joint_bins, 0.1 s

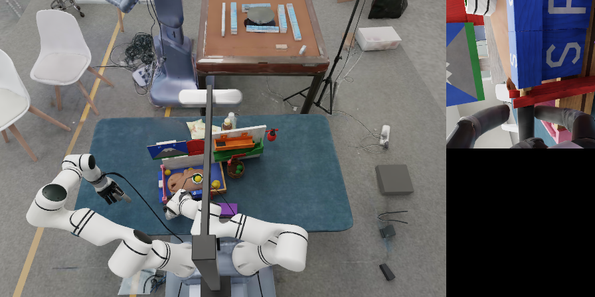R joints 158 -116 -30 -49 -156 28 26, 322 200 100, 95 16 -28, -28 0 -96, 24, tips 2 97 121, -13 119 150, -15 79 83, -30 81 74, -49 81 77. L joints -41 -38 -27 -82 53 -56 322, 259 371 216, -27 -82 -50, 35 40 -85, 52, tips 7 86 130, 26 131 147, 27 71 84, 38 80 72, 51 86 60. Camera -151 -24 1290, 52 -2 -85, -4 -100 0

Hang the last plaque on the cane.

130 129 129 125 128 127 129 80 128 128 128 128 128 128 128 128 128 128 128 128 128 128 128 128 128 128 128 128 128 128 145 128 128 128 128 128 128 128 128 128 128 128 128 128 128 128
